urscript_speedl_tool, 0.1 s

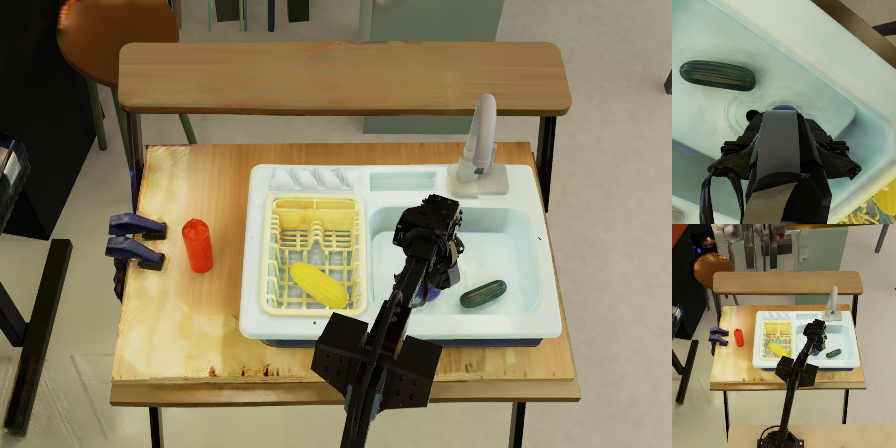R 136 922 537, 0 100 0, -83 0 -56, 32. Camera 939, 2 83 56, 100 -2 0

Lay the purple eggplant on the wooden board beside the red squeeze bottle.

speedl(in_tool([0.009, -0.002, -0.147, 0.02, -0.01, 0.03]), a=5)
rq_move(255)
